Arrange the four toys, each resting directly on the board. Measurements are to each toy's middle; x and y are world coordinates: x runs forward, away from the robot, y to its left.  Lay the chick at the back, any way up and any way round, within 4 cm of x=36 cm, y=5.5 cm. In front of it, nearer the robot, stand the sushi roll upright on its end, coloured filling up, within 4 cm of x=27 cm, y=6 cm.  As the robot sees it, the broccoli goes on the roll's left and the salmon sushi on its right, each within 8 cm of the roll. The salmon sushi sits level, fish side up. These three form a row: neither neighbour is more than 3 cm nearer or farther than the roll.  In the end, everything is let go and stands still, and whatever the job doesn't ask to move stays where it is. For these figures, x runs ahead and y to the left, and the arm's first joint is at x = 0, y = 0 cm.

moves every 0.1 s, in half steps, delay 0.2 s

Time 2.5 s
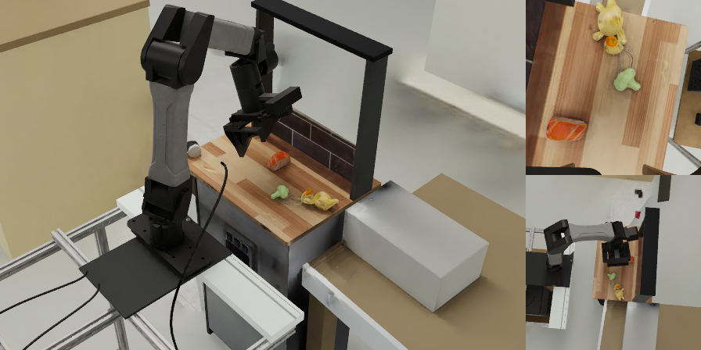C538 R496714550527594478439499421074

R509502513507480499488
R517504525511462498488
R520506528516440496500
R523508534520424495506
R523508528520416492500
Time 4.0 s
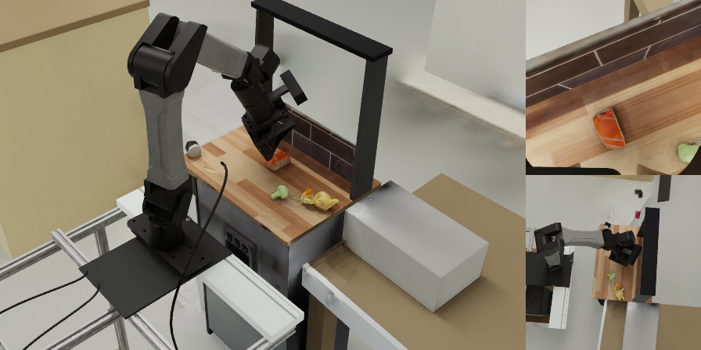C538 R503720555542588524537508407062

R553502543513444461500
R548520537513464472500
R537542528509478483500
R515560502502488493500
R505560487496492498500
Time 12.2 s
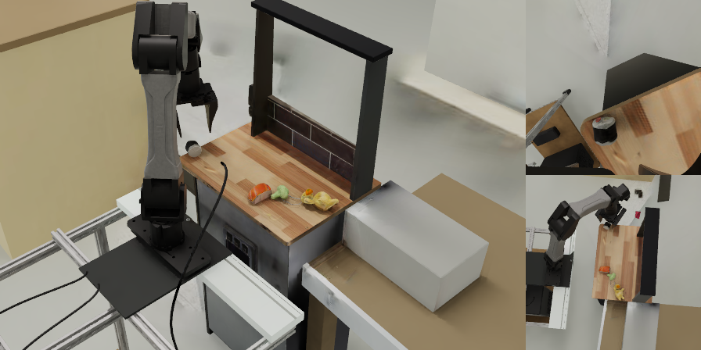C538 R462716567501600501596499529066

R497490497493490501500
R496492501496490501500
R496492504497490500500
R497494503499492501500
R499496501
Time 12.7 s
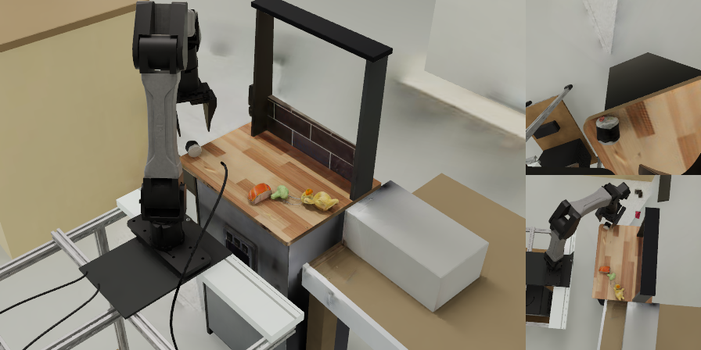C538 R462715567500600498594501533066

hold
hold
hold
hold
hold
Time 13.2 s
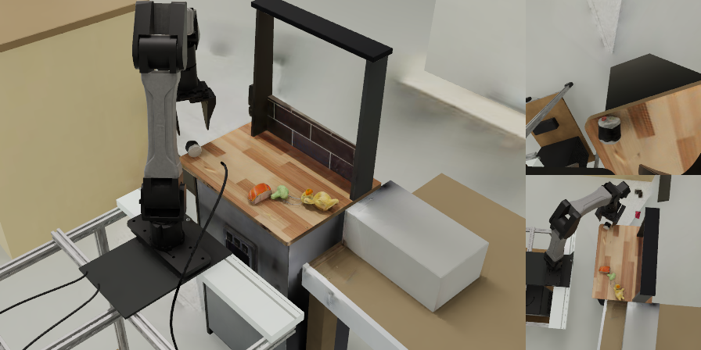C538 R461715567499600497593502536066

R505506493483498491500
R509512483467494482500
R506534492456488475500
R502548496453484473500
R504560507473490479500
R506564516492494486500
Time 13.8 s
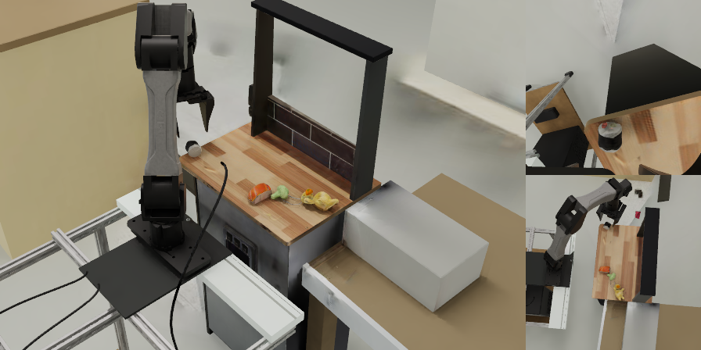C538 R460717569502599487592503538066

R511546503500500492500
R510540499502500493500
R510532496500500494500
R512528495500502494500
R510520496500500494484
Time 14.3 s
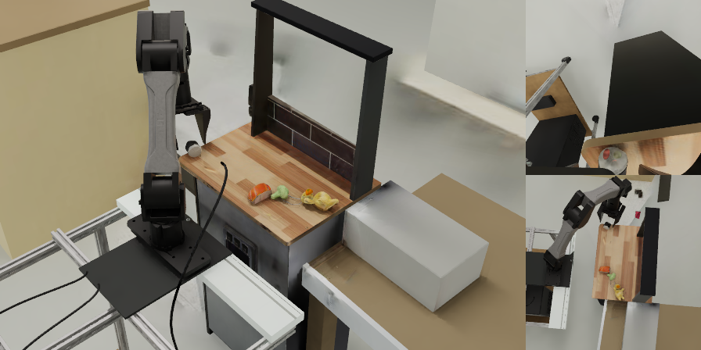C538 R459728570507596475590504543066

R510516496502500493484
R511516498502500493493
R511516498502502493509
R510512499503502494500
R507506502
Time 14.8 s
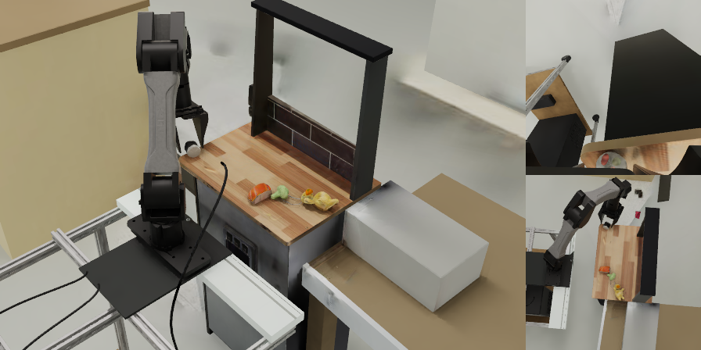C538 R459729569508596474590504543050

R506504503
R503498503
hold
hold
hold
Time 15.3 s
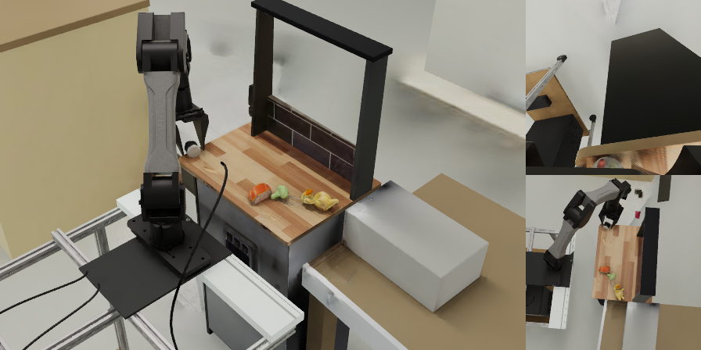C538 R460731569510596474590502543049

R499498499500500500460
R499498499500500500460
R499498499500500500464
R500498500500500500472
R500498500500500500472
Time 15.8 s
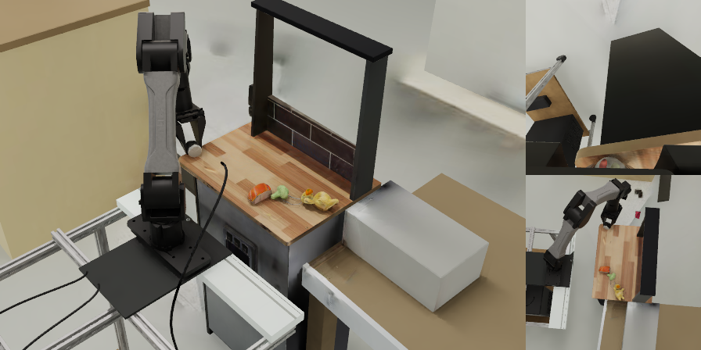C538 R460731569510596475590502543029

R500498500500500500472
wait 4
R502464493497502497490
R503428486493504495490
R517414489505520479490
R529406496521534464490
R537428499536548453490
R541454498545556448490
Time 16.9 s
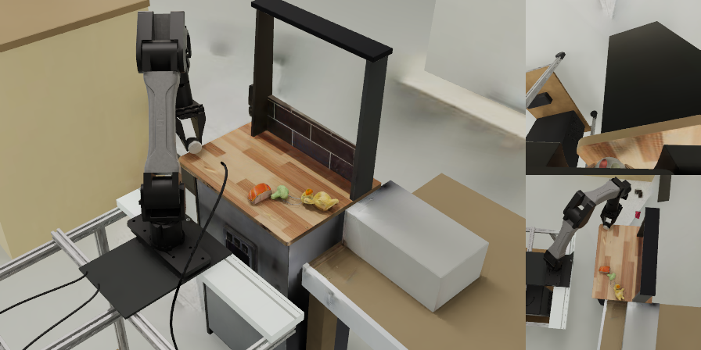C538 R460728568512595473592500540029

R543480488546560450490
R543494491549562450490
R543492496555560450490
R541486500562560452490
R542482502566558453490
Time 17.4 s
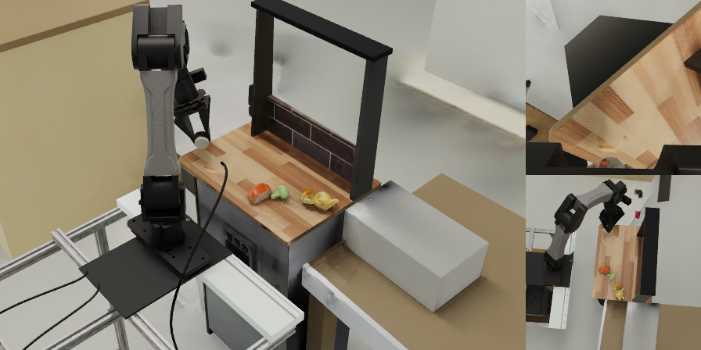C538 R467720564534593484594467509029

R544482500569556453490
R542482502571554456490
R542482502573552458490
R542482502577550459490
R542480502580548460490
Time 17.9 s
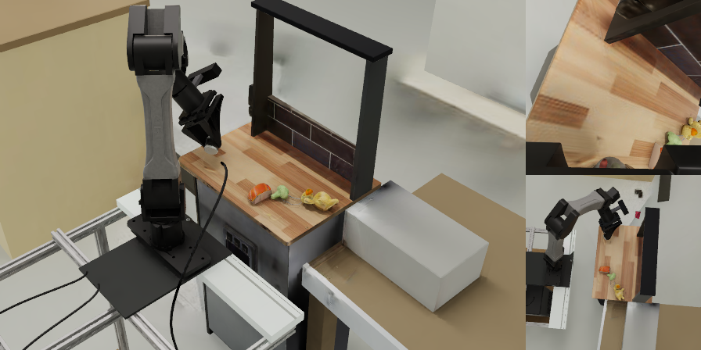C538 R475720558559580499574445461029

R542480502582546462490
R541478503584542464490
R539476505588538466490
R538476506588534466490
R535474506589530467490
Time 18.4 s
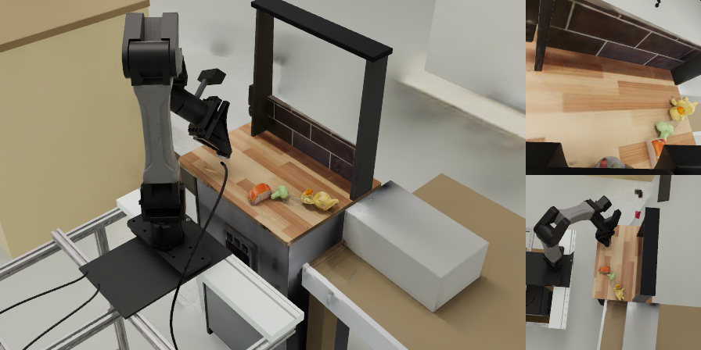C538 R482720552578562509545455422029

R532474508589524470490
R537476499578518475490
R543476493564512482490
R538490497544508489490
R535502500527504494490
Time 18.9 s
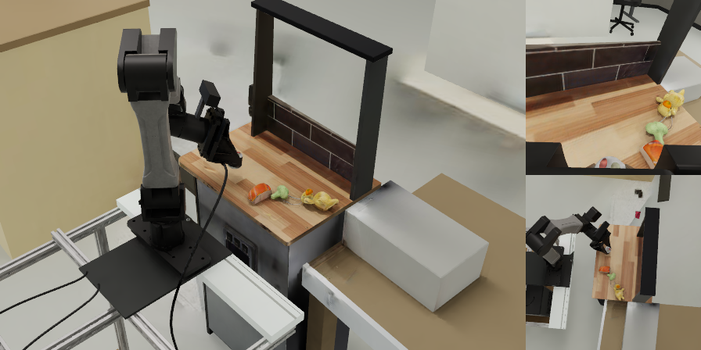C538 R489720546590540519526488404029

R522518509514500498490
R511528509507498499490
R503536506499496499490
R500538497493496501490
R500526497493498501490
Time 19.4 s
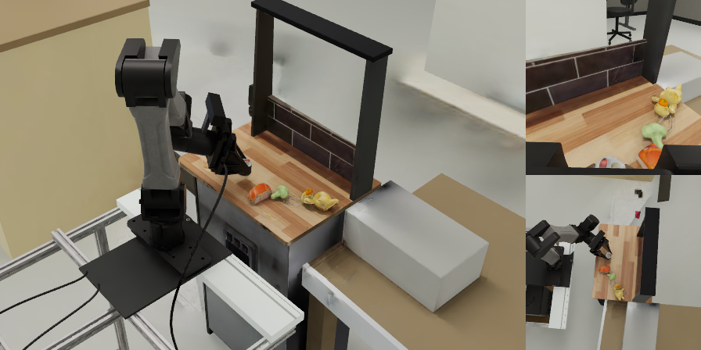C538 R494723543592534521522501402029

R500512503
R500504506
R500502506
R500502506
R500502506
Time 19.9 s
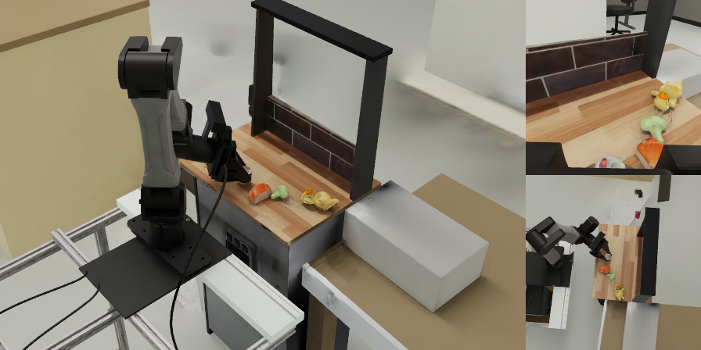C538 R494727542592534520522499402029

R500506506499498501525
R500510506499498501524
R500508506499498501524
R501504504
R500502503
hold
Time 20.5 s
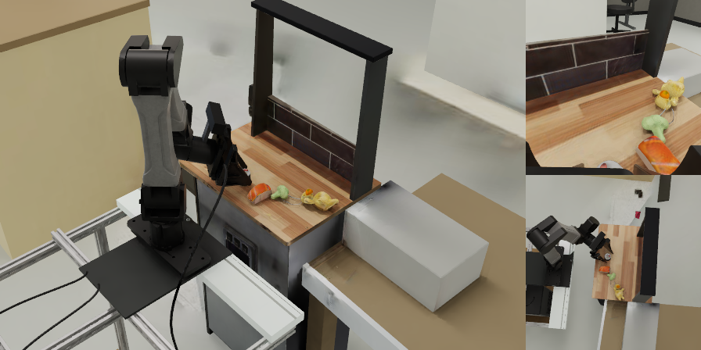C538 R494728542592534520522498403054

hold
hold
R499490490491498502500
R498476480484498504500
R495454480483496505500
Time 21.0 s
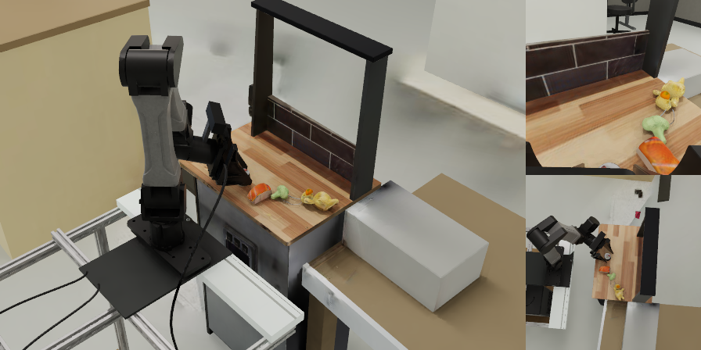C538 R494728543592534520522498403053

R493436487486496508500
R494446481485494525518
R494464467481492539518
R500498443476492554509
R499522433475490564500
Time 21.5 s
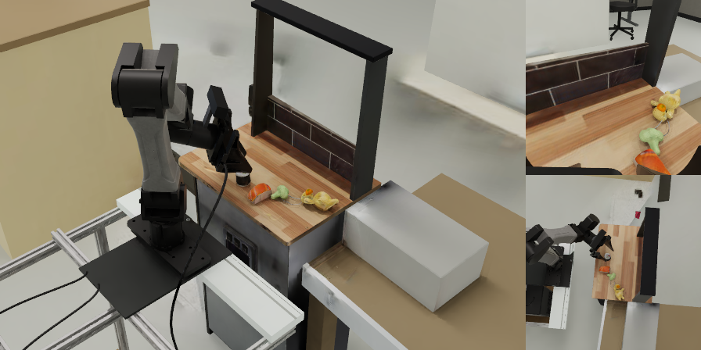C538 R494719543590537522524499403061

R500534429476490568500
R497532435480490567500
R501518453488494552500
R507504469493496536500
R499498487496494522500
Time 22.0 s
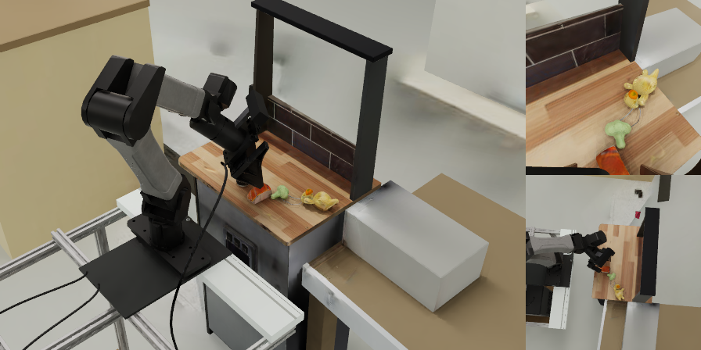C538 R501720529572569512517499402069

R493498495497492514500
R485500498495492510500
R486500497494494508500
R489498497495496507500
R490498495495498507500
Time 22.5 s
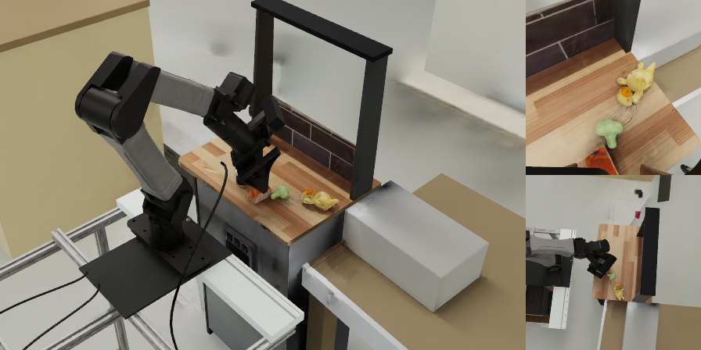C538 R502720527564576512518501402069

R493498498
R496498498
hold
hold
hold
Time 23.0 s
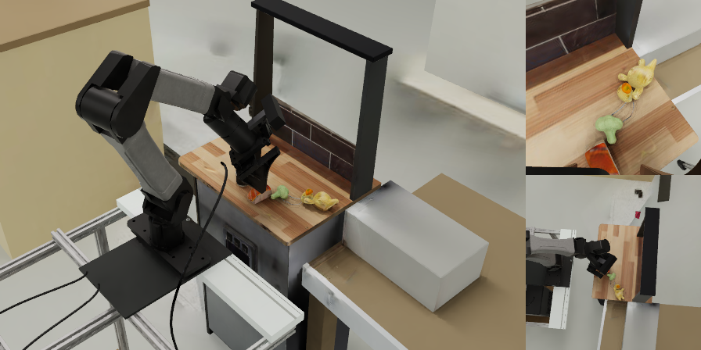C538 R501720527562578511519499402069

hold
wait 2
R530500518506498495500
R559502535510494493500
R580512540512496492500
R592514544515496489500
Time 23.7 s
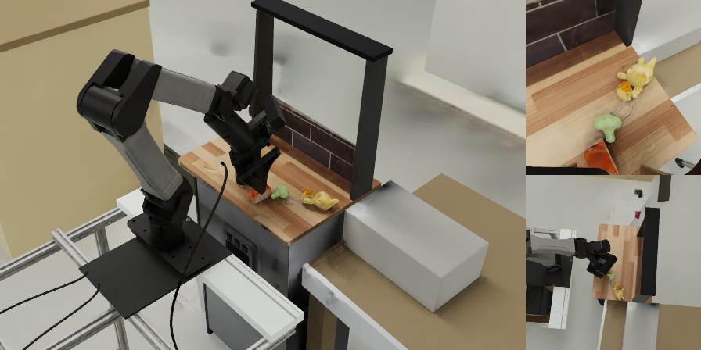C538 R502721526560579510519498402069

R569520537513496488500
R548524529513496488500
R525526515507498490500
R510532499500500494500
R500530489
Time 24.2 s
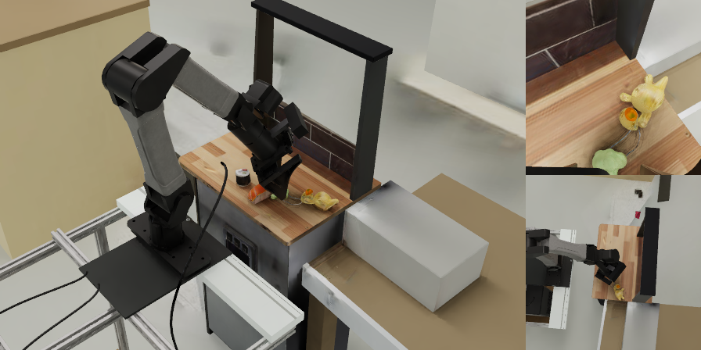C538 R512726529560579510518499402069

R496524487
R499514490500500497485
R500512492500500497485
R499512490500500497494
R498512489500500497509
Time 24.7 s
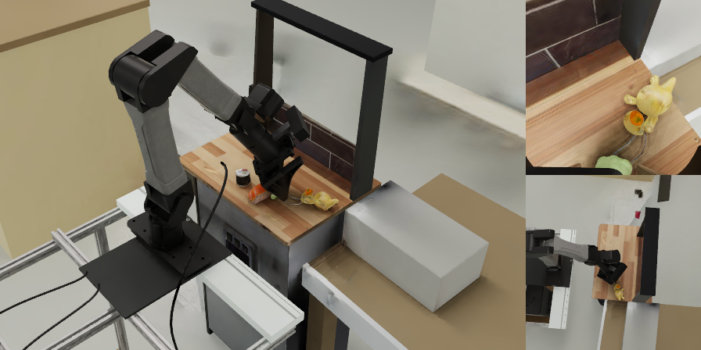C538 R513729531561578512519500402053

R499510490
R502504496
R504498502
R504496502
hold
